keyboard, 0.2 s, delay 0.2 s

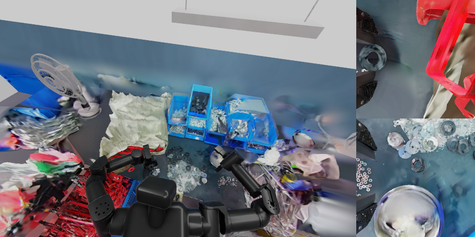R 370 1075 424, -11 99 13, 77 0 63, 58. L -206 1225 480, 0 100 0, 93 0 37, 45. Camera 1234, 2 75 66, 100 -3 0

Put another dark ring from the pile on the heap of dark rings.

R> x1 L> a1 r21 s1 x6
